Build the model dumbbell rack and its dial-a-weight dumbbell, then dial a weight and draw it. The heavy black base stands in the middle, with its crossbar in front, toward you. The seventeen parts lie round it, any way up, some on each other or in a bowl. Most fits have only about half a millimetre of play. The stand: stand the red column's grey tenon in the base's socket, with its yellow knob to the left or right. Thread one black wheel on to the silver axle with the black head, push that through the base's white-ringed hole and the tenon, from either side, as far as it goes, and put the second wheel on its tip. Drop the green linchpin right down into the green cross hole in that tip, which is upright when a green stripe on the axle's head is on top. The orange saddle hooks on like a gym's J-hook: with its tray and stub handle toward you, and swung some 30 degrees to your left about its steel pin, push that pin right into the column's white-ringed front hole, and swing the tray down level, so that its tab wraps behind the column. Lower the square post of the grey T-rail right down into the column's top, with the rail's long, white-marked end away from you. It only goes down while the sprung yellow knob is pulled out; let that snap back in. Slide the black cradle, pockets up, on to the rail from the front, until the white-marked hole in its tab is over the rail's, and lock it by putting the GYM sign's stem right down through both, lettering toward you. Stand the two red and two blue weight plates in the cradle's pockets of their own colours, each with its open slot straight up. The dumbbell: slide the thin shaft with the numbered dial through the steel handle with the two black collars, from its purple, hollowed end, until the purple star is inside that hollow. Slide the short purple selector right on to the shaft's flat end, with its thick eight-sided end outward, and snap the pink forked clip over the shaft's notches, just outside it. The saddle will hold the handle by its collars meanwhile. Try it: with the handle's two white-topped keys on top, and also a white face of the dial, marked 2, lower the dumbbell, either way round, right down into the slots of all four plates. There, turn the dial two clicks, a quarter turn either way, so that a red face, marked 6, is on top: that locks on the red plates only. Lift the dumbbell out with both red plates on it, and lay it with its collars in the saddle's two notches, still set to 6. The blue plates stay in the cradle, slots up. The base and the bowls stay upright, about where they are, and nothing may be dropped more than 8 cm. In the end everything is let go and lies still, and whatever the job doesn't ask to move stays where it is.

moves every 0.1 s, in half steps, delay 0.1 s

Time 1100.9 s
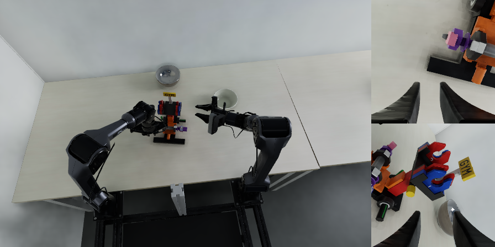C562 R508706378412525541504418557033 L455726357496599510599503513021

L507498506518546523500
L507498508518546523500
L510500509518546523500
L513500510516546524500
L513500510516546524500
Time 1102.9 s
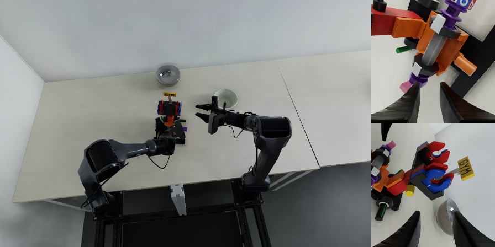C562 R508706379412525541504418557033 L468728362481576562528565429021

L529512512508532518500
L523512510506526515500
L523512508505522513500
L522512506505522513500
L522510506503522512500
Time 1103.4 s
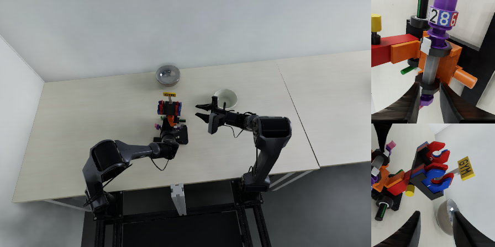C562 R508706379412525541504418557033 L473729364486571569505570429021

L522510506503520512500
L515510505501514508500
L510508503502508506500
L509506501
L506506500
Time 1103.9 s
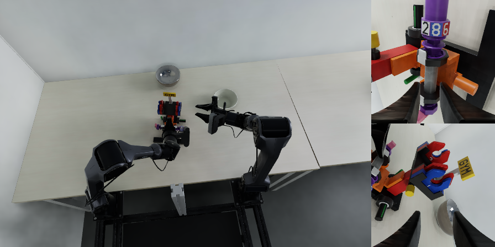C562 R508706379412525541504418557033 L474730365488570571496571430021

L504506500
L503506501
L503504501
hold
hold
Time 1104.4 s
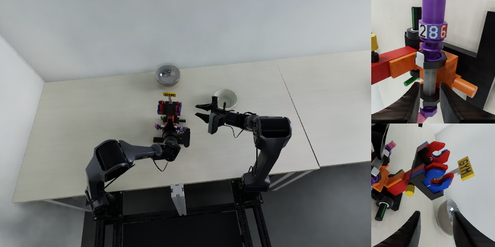C562 R508706379412525541504418557033 L475730365488569571495571430021

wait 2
L500504504502500499505
L496506510504500500505
L495510513506500500500
L493514514507500501500
L492516516
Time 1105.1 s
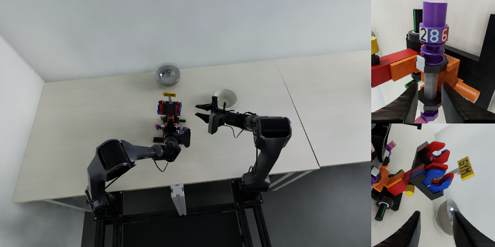C562 R508706379412525541504418557033 L476731366489567573494573432025

L492516516
L492514516
L492512516
L494510518
L495510519
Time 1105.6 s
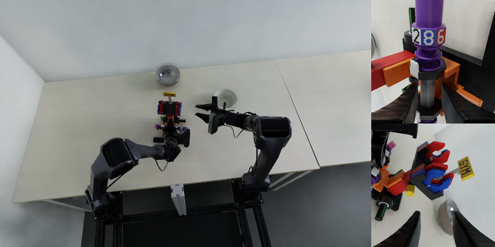C562 R508706379412525541504418557033 L475735368489566574493574433025

L497506519
L499502513
L500498511
L501496508
L500496506
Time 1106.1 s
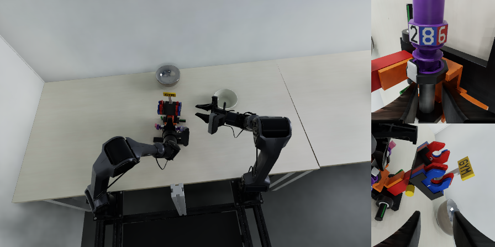C562 R508706379412525541504418557033 L474736370488566574493574433025

L500496506
L500496506
L500496504
hold
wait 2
L500500500500500500474
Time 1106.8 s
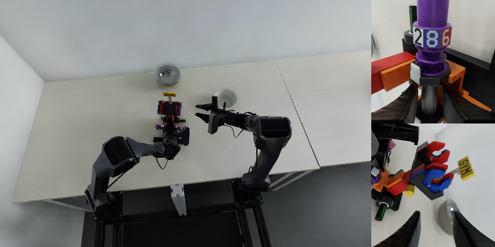C562 R508706379412525541504418557033 L474736371488566574494574433025

L500500500500500500474
L500500500500500500485
L500500500500500500484
L500500500500500500484
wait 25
L500486500
L499474498
L499462498
L502452499
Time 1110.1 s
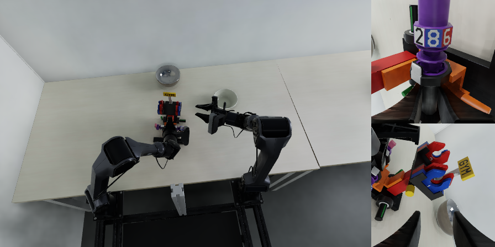C562 R508706379412525541504418557033 L474735371488567574493573432016

L497420499501498497490
L494392500498498496490
L489370500497498497490
L485364500496498500490
L483370507
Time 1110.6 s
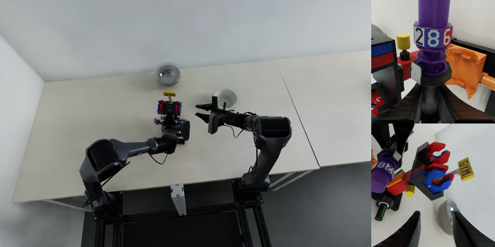C562 R508706379412525541504418557033 L475716370491569572494572430016

L485378515
L492394533498500501490
L497408546
L502438551
L504464546
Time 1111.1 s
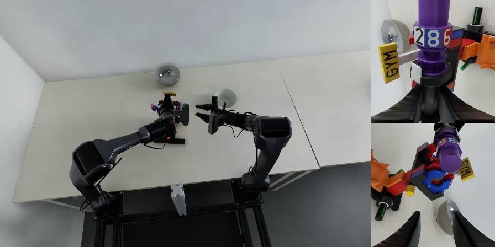C562 R508706379412525541504418557033 L475696378491570571495571430016

L503486538
L502494525
L502496521
L503498518
L503498518
